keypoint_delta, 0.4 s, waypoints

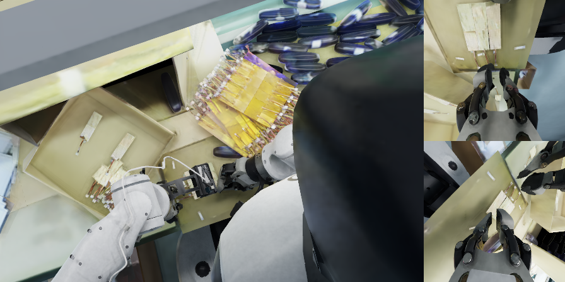R 22 1044 77, -64 73 -24, -75 -54 38, 9. L -86 1036 38, 21 98 7, 34 0 -94, 12. Camera 1076, 0 99 17, 100 0 0

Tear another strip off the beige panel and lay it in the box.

R500500500503502498497498502 L504527503499500499500500499
